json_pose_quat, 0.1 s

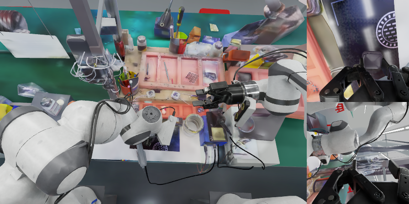R 385 -116 402, -17 99 0, 17 3 99, 71. L 328 43 27, 0 0 -100, -96 27 0, 42. Camera 74 35 1075, 39 0 -92, 4 -100 2
{"right": {"position": [0.385, -0.116, 0.402], "rotation": [0.120, 0.000, -0.708, -0.696], "gripper": 0.071}, "left": {"position": [0.328, 0.043, 0.027], "rotation": [0.000, 0.605, -0.796, 0.000], "gripper": 0.042}}

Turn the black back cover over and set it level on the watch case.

{"right": {"gripper": 0.070}, "left": {"position": [0.328, 0.044, 0.029], "gripper": 0.063}}
